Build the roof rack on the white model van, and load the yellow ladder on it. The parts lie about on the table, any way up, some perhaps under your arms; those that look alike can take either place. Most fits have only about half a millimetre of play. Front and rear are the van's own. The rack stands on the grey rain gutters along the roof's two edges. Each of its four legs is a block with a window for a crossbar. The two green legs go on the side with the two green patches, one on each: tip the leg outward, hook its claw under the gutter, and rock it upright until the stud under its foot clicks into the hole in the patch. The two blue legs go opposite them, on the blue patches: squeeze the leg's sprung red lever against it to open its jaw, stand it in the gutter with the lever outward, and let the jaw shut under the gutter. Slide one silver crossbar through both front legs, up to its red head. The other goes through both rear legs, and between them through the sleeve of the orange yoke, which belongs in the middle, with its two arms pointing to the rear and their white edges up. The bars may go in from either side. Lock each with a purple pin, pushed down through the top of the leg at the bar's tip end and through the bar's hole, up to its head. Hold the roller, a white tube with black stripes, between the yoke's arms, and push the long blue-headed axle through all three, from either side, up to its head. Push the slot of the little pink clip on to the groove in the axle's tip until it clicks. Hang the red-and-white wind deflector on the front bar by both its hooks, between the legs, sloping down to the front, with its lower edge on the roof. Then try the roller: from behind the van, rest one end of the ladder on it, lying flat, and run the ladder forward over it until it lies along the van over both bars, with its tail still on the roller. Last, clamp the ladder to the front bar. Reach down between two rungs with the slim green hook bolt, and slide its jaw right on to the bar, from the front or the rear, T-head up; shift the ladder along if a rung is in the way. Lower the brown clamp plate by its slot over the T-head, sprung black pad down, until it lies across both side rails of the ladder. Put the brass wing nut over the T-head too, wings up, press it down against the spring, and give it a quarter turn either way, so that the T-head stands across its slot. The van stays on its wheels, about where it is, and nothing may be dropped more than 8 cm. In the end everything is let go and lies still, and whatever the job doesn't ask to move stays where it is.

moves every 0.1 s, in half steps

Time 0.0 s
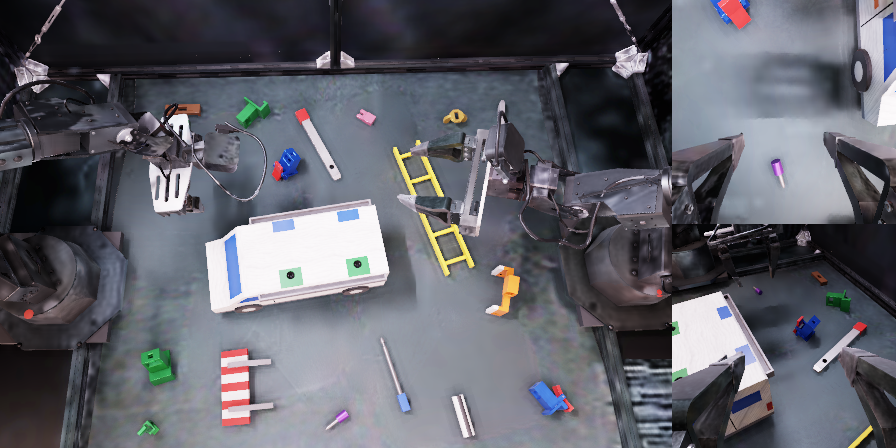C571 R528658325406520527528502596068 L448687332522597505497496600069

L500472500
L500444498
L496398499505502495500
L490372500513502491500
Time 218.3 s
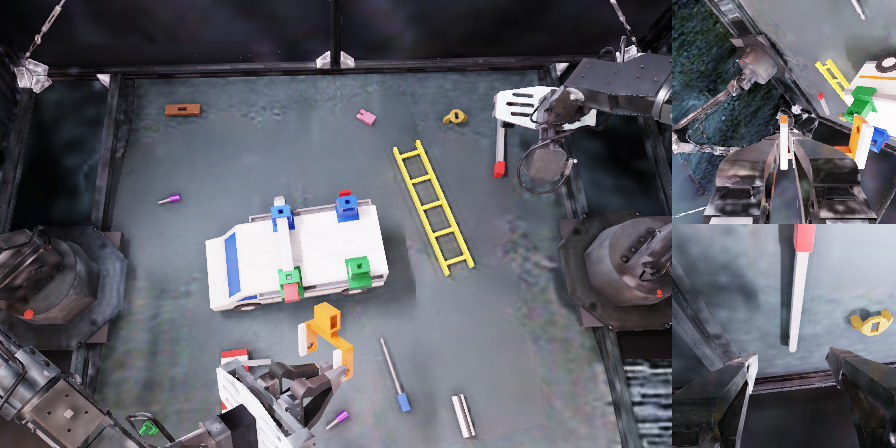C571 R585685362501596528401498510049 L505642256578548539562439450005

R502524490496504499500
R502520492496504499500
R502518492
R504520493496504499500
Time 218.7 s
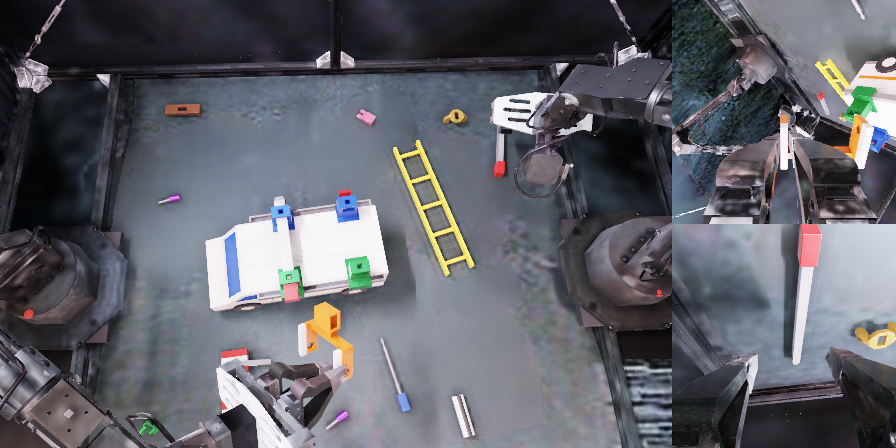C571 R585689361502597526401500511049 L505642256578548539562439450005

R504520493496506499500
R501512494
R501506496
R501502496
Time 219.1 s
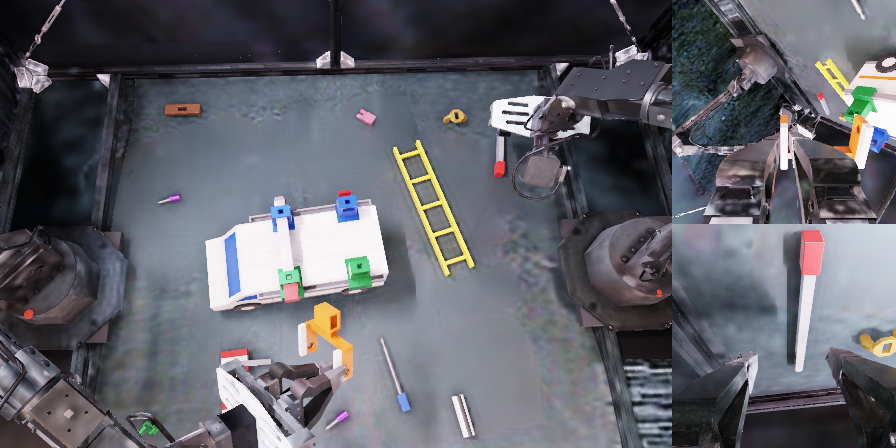C571 R585690361503597525401500512049 L505642256578548539562439450005

hold
hold
hold
hold
hold
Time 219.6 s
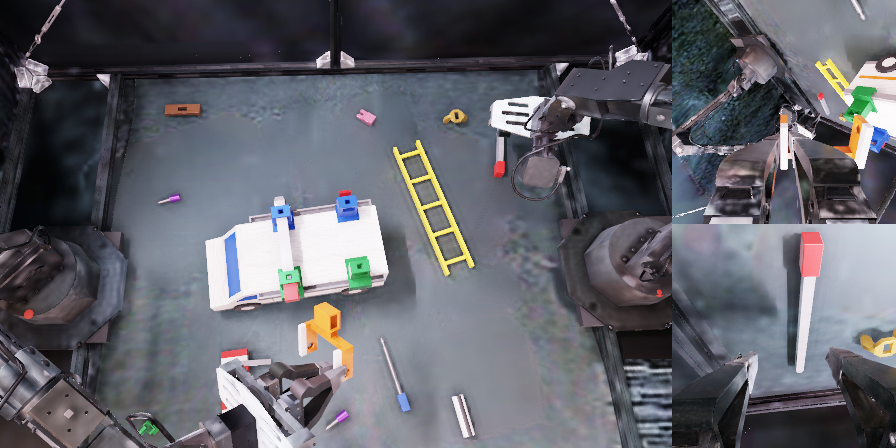C571 R585690361503597524401500513049 L505642256578548539562439450005

hold
hold
R501526506
R501550513
R502562515
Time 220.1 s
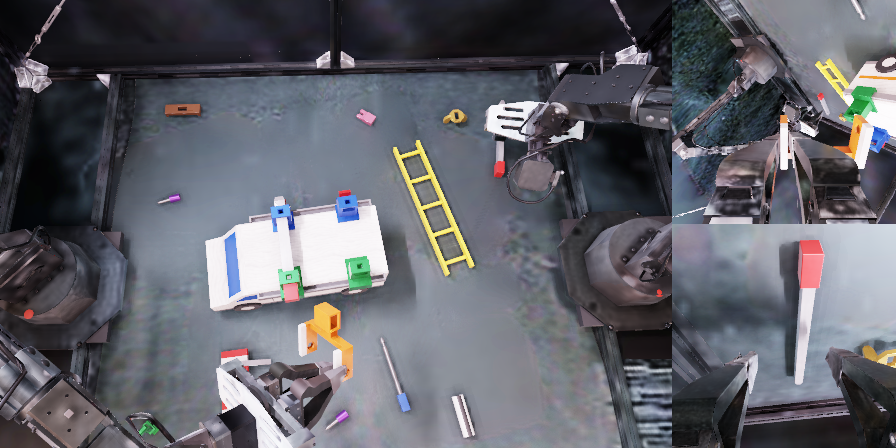C571 R585696361503597524401500513049 L505642256578548539562439450005

R506560516
R514536512
R519514507
R520502503
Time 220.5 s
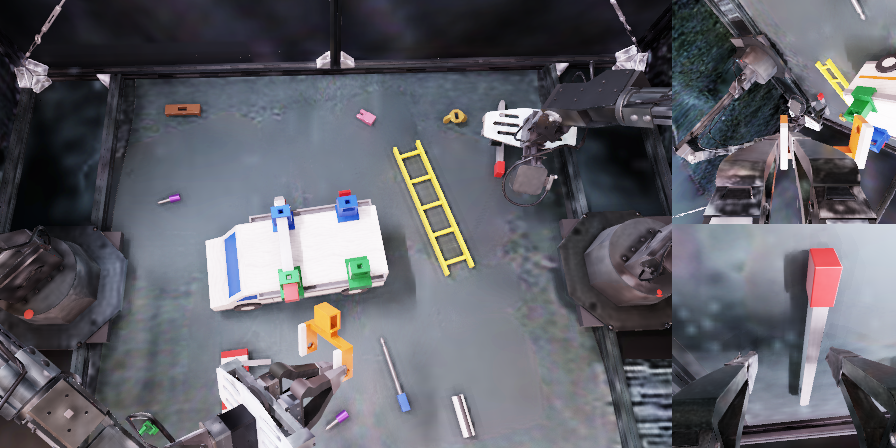C571 R586702362503597524401499514049 L505642256578548539562439450005

R518496502
R518494500
R518492502
R518492502
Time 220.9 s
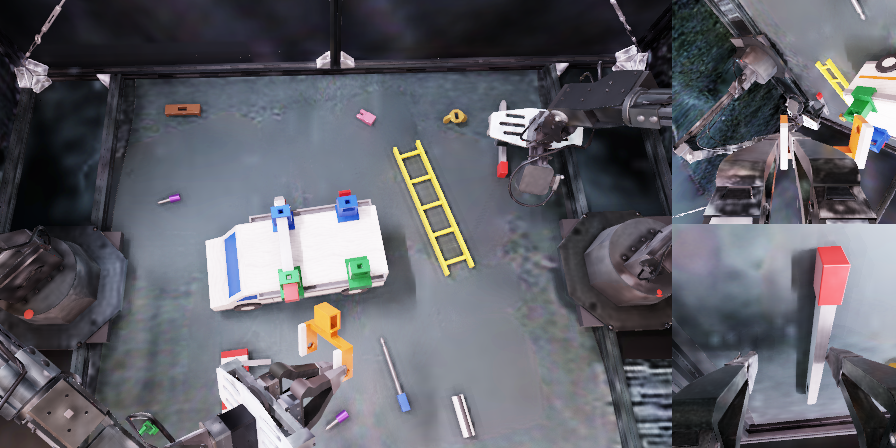C571 R588701362503597524401500513049 L505642256578548539562439450005

R518492500
R521494499
R521494499
R516484502
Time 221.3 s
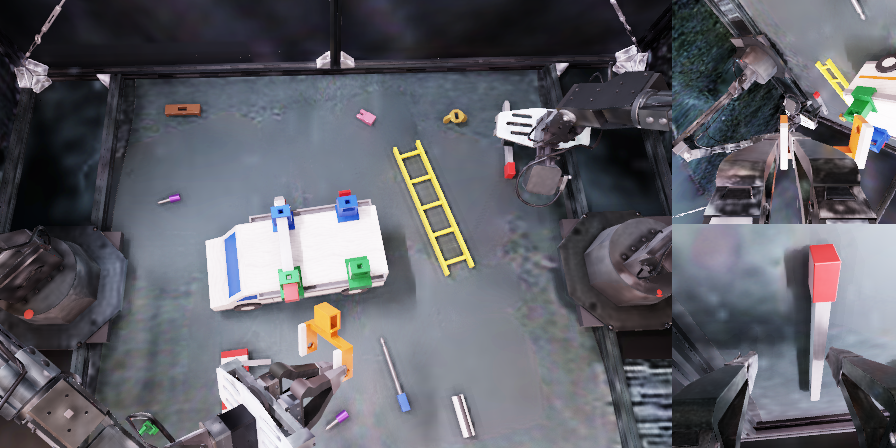C571 R591700362503597524401500513049 L505642256578548539562439450005

R507470504
R503462503
R498458508
R495468511
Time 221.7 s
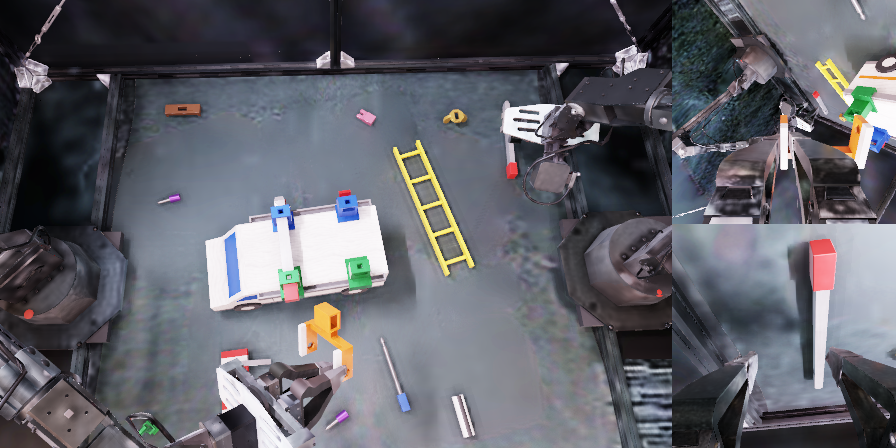C571 R592696361504597523401501514049 L505642256578548539562439450005

R495480513
R495486513
R495488511
R495490511
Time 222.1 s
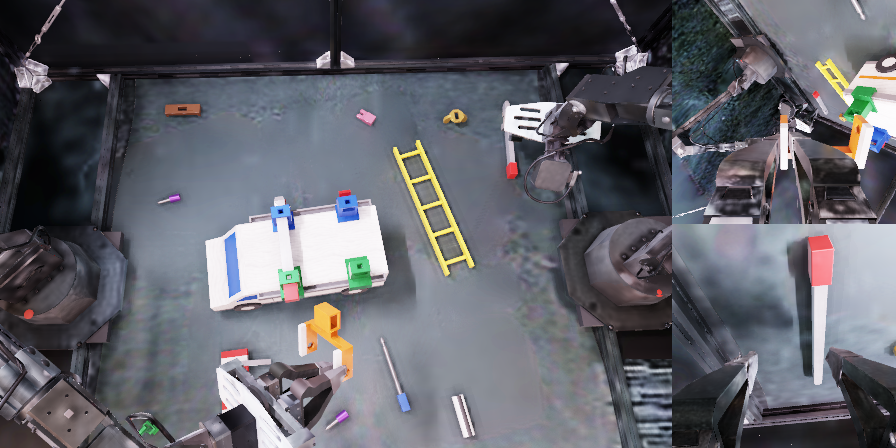C571 R592695361504597523401501514049 L505642256578548539562439450005

R495490511
R496492509
R499496506
hold
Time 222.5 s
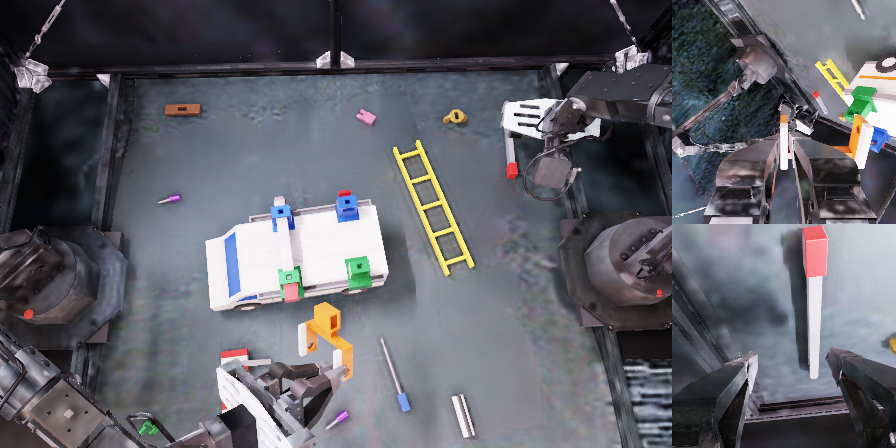C571 R591694362503597524401500514049 L505642256578548539562439450005

hold
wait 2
R495502480496496499480
R486504457494492501480
R477506441492488500489
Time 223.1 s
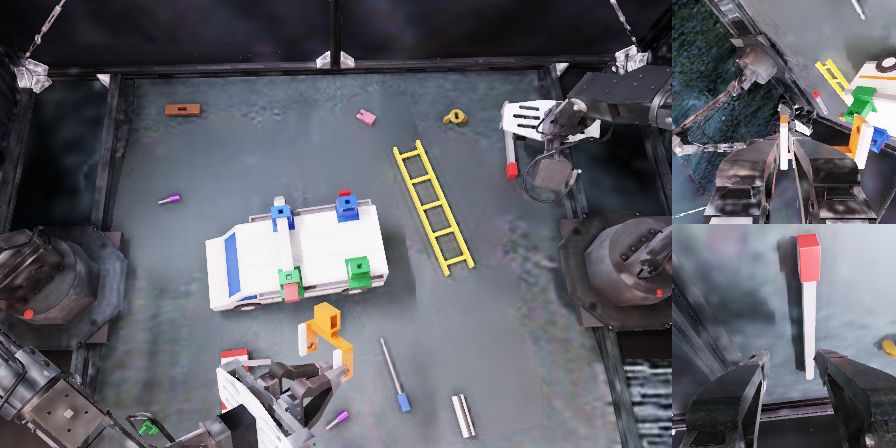C571 R590693360502597523401499512031 L505642256578548539562439450005

R478512431490488500500
R482514432490490498500
R489514437490492498500
R493514447492494498500
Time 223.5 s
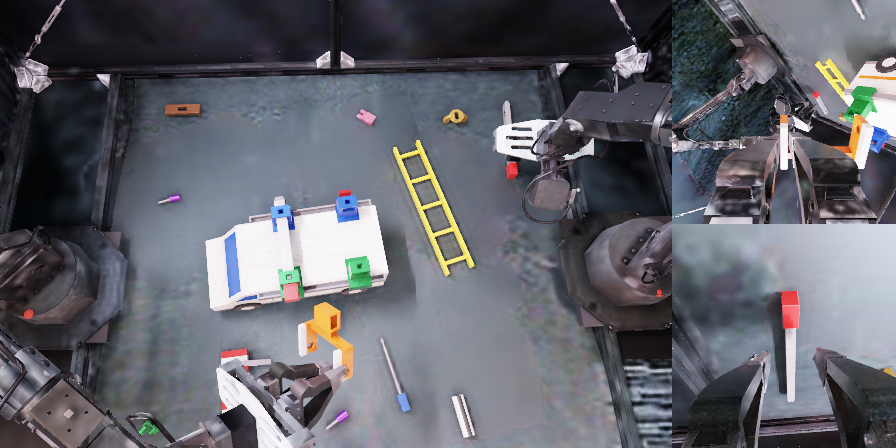C571 R586694350500598520400499505030 L505642256578548539562439450005

R500522465494496499500
R505528481
R507530489
R507524489
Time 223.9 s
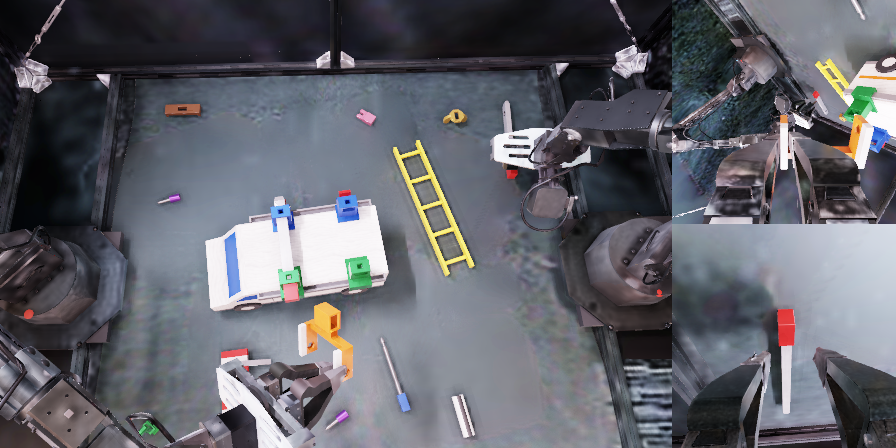C571 R585696348499598519400498504030 L505642256578548539562439450005

R509522490
R508524492
R511528490
R510530492
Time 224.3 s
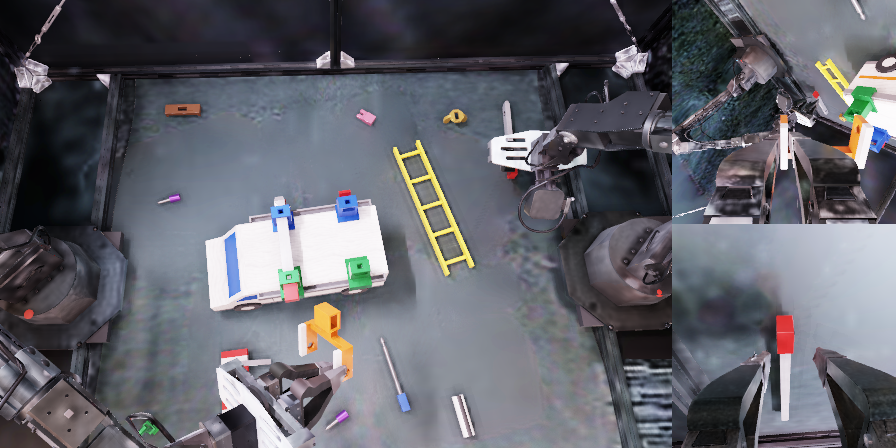C571 R584699349499598519400498503030 L505642256578548539562439450005

R511524490
R513516491
R513512489
R513512491
R513512491
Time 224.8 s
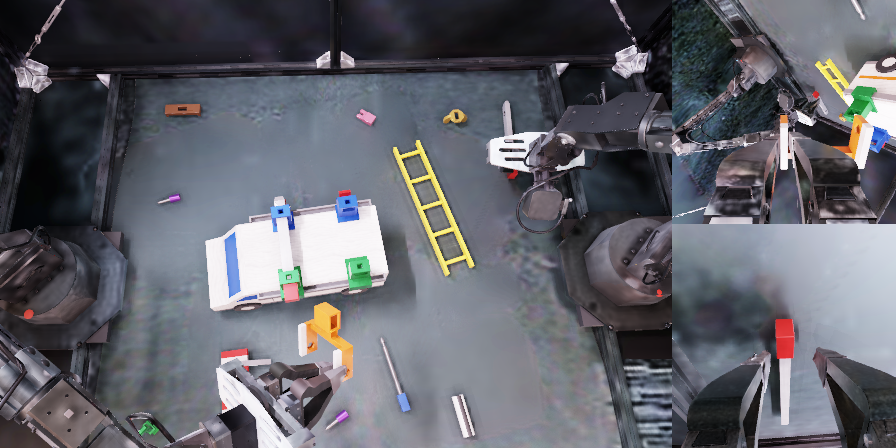C571 R584700349499598518400498503030 L505642256578548539562439450005

R511510490
R508508492
R503504495
R503504497
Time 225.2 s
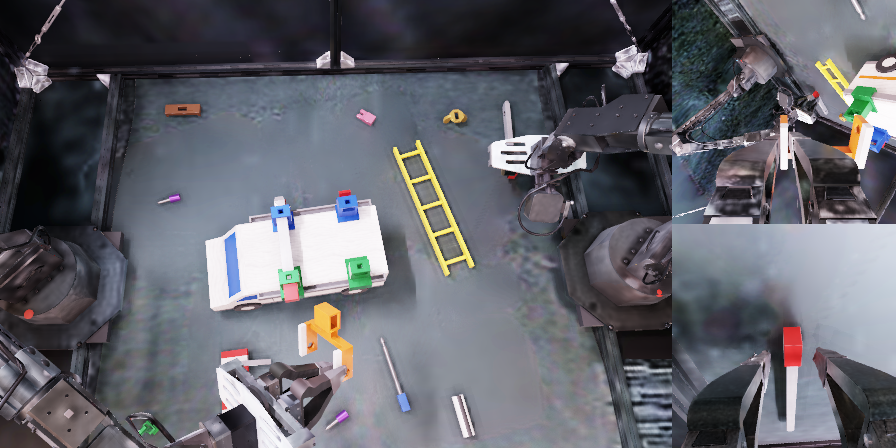C571 R586701348500598517400500504030 L505642256578548539562439450005

R502502499
hold
R498500500500500500469
R498500500500500500469
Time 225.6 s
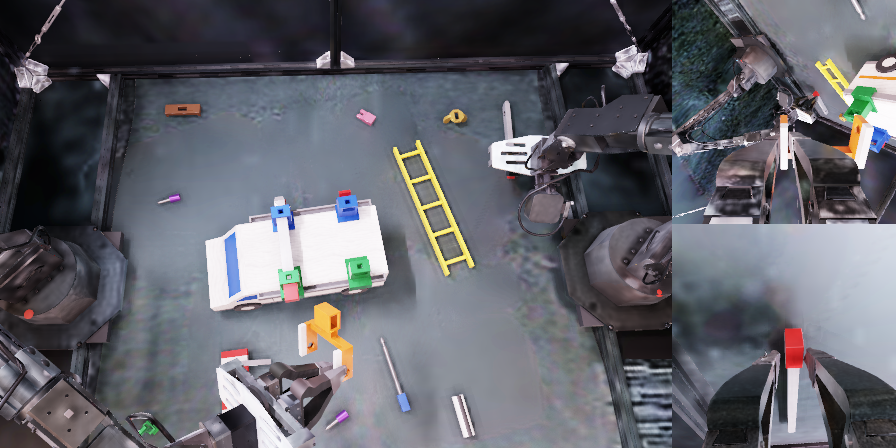C571 R586701348500599517400500504014 L505642256578548539562439450005

R498500500500500500483
R500500500500500500488
R500498500500500500488
R500500500500500500488
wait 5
R498498501500500490490
R496498501499500479490
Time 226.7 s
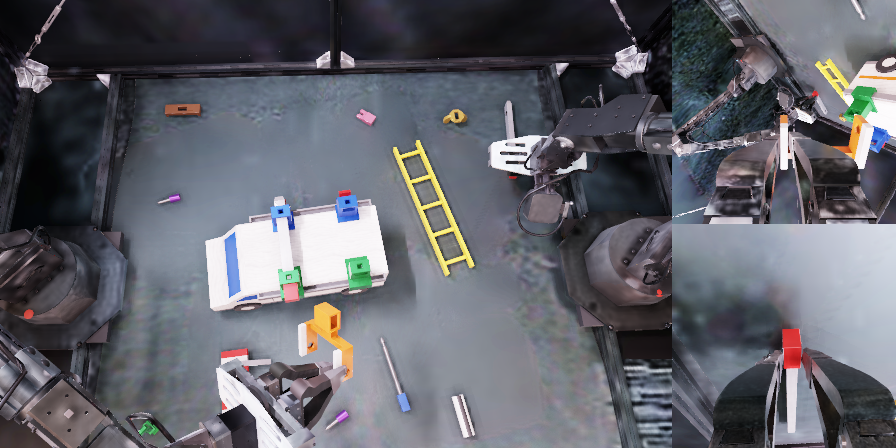C571 R586701348504598517400503505012 L505642256578548539562439450005

R492498500499498471490
R492498500499498469490
R491498502499498469490
R492498500497496468490
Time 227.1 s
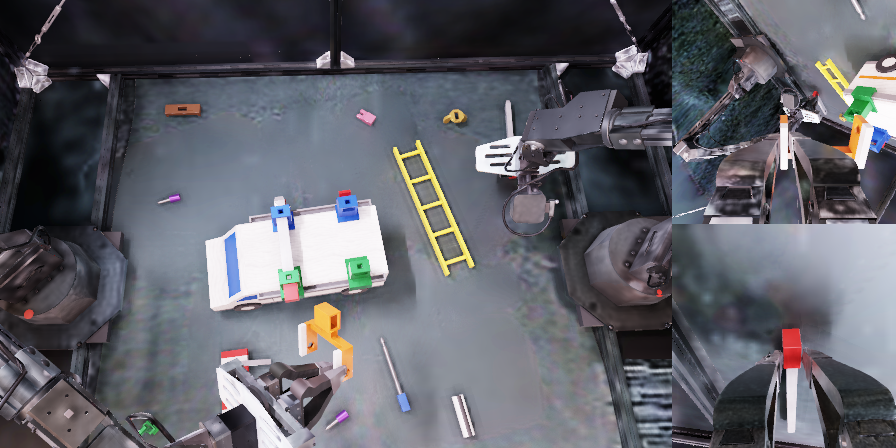C571 R586701348522596516402521505012 L505642256578548539562439450005

R491498502497498470490
R492498500497498470490
R492500500497498470490
R492500500497498468490
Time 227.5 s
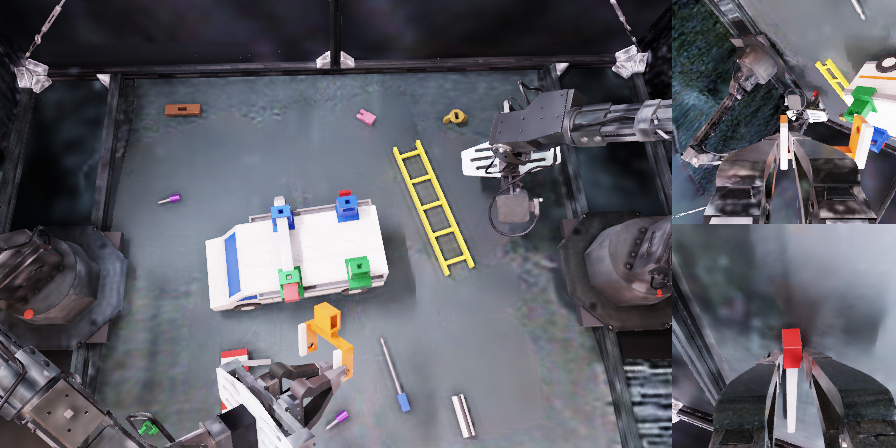C571 R585701348540591515408539504012 L505642256578548539562439450005

R492500500497498468490
R492500500499498471490
R492500500499500471490
R492500500497500470490
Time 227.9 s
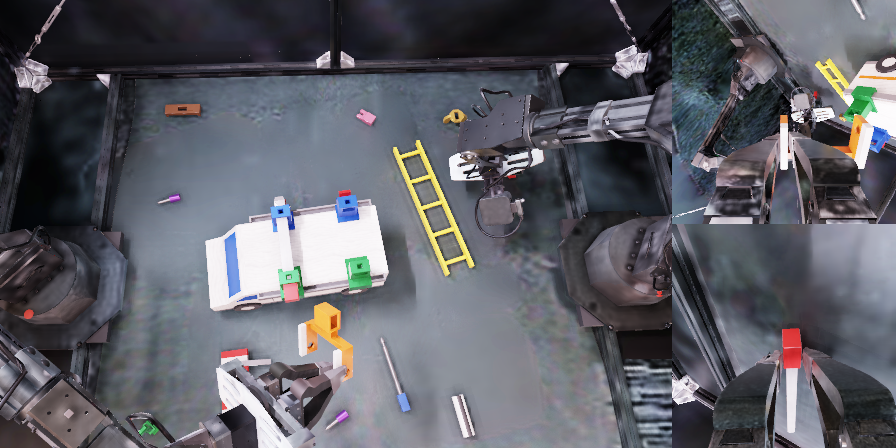C571 R584701348556581514417556504012 L505642256578548539562439450005

R492500500497500470490
R492500500497498470490
R494500501498498481490
R494500501499500494490
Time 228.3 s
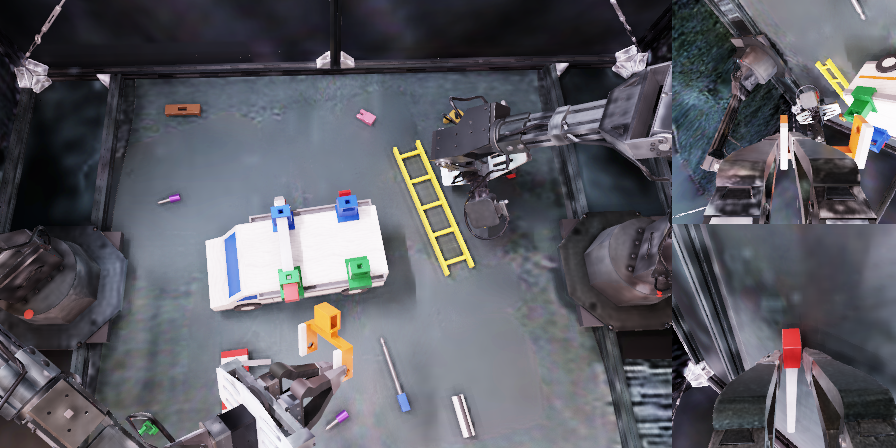C571 R584701348568572514427568503012 L505642256578548539562439450005

hold
R496500499
R496500501
R496500499
R496500499
R496500499
R496500501500500502514
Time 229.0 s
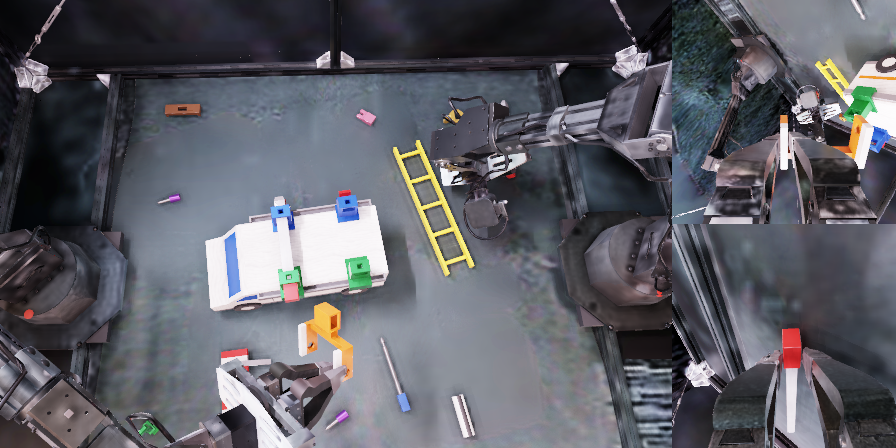C571 R584701348568572514427568504013 L505642256578548539562439450005

R496500501
R496500499
R496498501500498502492
R496500501500498502491
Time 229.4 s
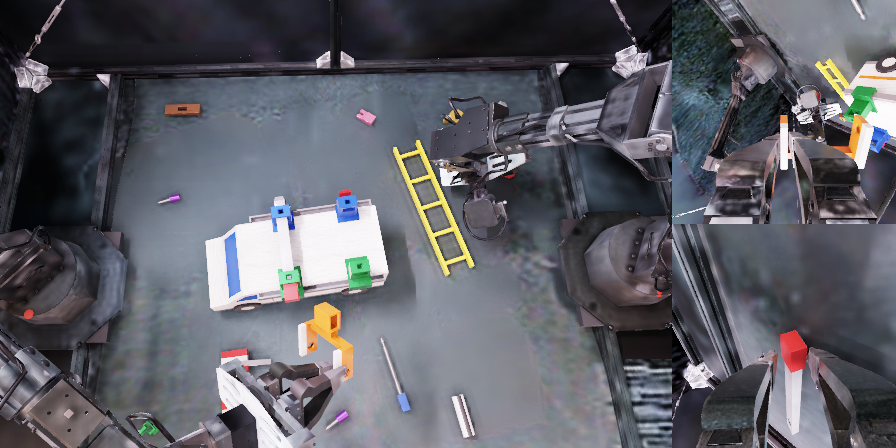C571 R583701347568572514427568504020 L505642256578548539562439450005

R496498501500500500494
R500496502
R502496500
hold
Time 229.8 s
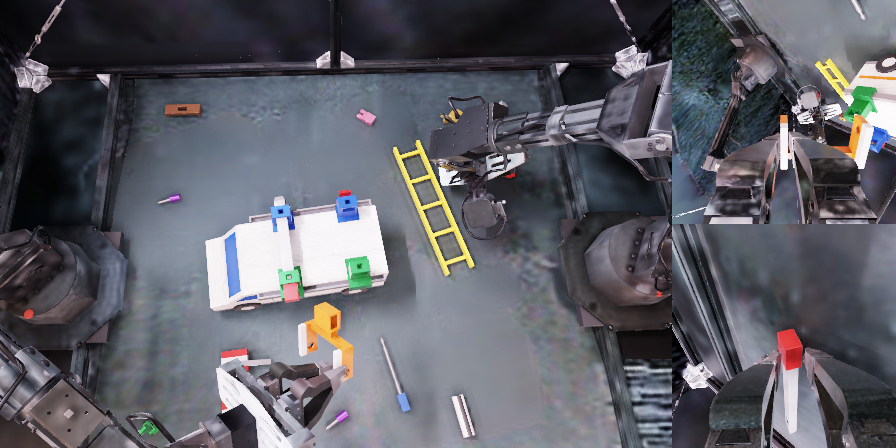C571 R583701347568573513427568504015 L505642256578548539562439450005

R496494501500498500509
R492490500500500500509
R487486501500500500517
R485484501500500500513
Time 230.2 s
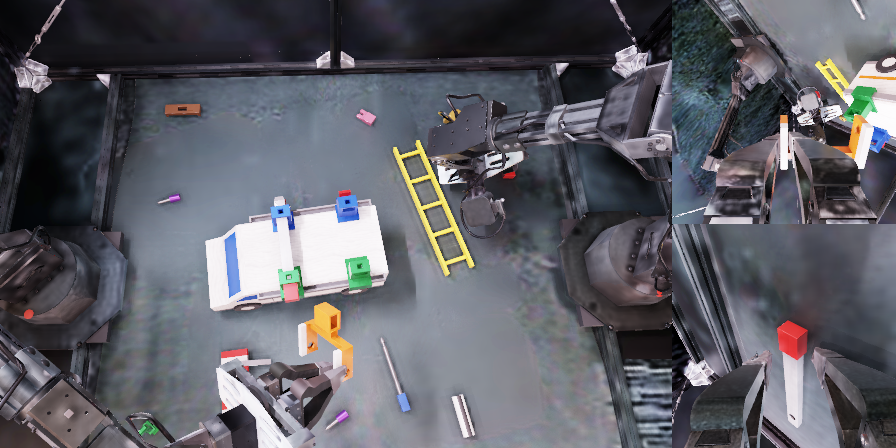C571 R582700348568572513427568504031 L505642256578548539562439450005

R490490500500498500509
R494494499
R496496499
R496496499
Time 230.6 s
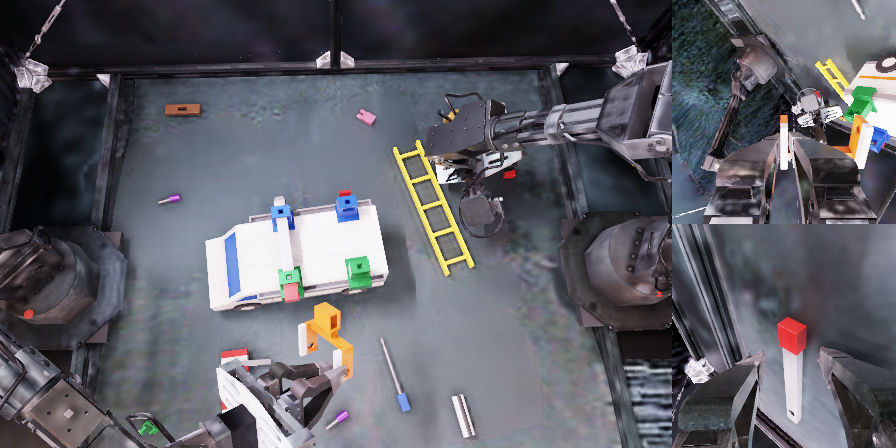C571 R581699348568572513427569503037 L505642256578548539562439450005

R496496499
R496498501
R496474501
R498452501
R498460500
R498480500
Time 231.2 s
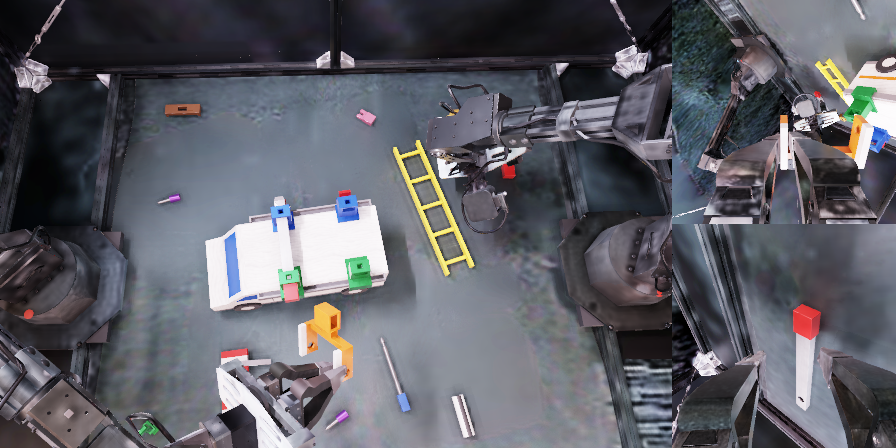C571 R581694348568572514427568503037 L505642256578548539562439450005

R498494500
hold
hold
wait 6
R500478498501500506500
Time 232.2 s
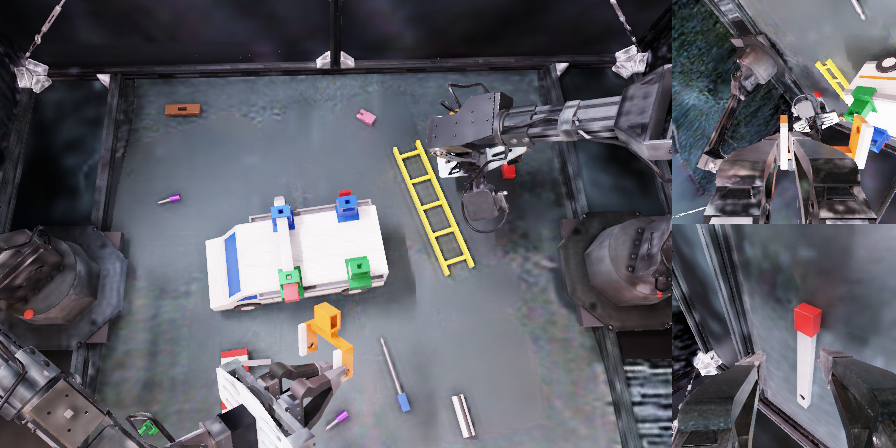C571 R581693348568572514427568503037 L505642256578548539562439450005

R502456499501500511500
R507460496503500521500
R512478493503500530500
R516494492504498536500
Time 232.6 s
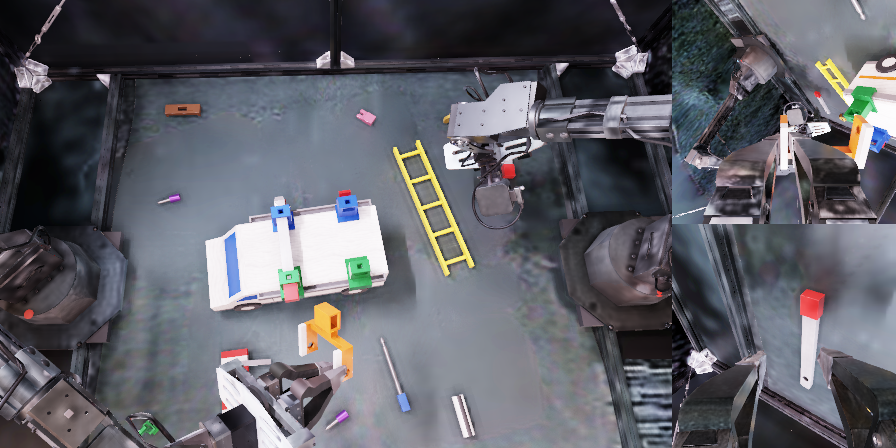C571 R580686347558580516419558503037 L505642256578548539562439450005

R518502492504498536500
R518506492503500538500
R521508491504500536500
R519508490504500536500
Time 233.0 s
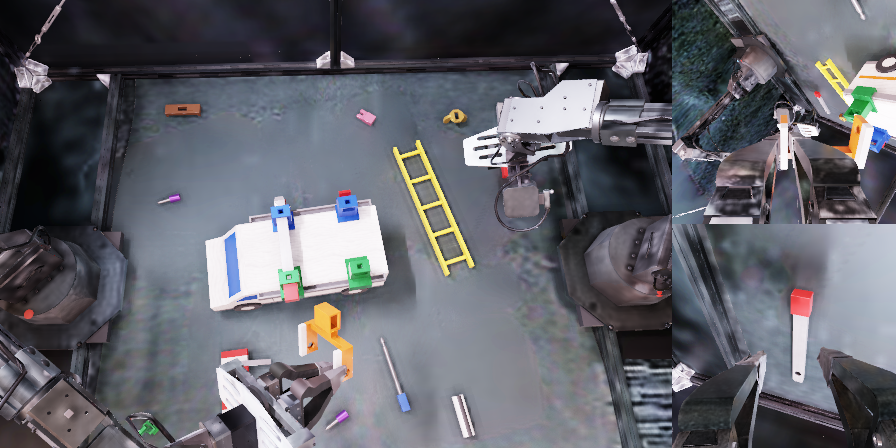C571 R581685346533592521406533502037 L505642256578548539562439450005

R518510492504500536500
R518510492503500538500
R518510492503500538500
R516522494502502525500
